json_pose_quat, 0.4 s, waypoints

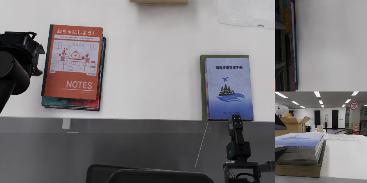R 309 -268 76, 98 10 -17, -17 -2 -98, 29. L 443 383 100, 7 -6 -100, 100 1 7, 59. Camera 138 31 1152, 22 2 -98, 9 -100 0
{"right": {"position": [0.309, -0.268, 0.076], "rotation": [0.475, -0.568, 0.514, -0.433], "gripper": 0.029}, "left": {"position": [0.443, 0.383, 0.100], "rotation": [0.048, 0.703, 0.709, 0.002], "gripper": 0.059}}

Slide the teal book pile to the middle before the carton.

{"right": {"gripper": 0.030}, "left": {"position": [0.447, 0.399, 0.092], "rotation": [0.031, 0.701, 0.713, -0.009], "gripper": 0.060}}
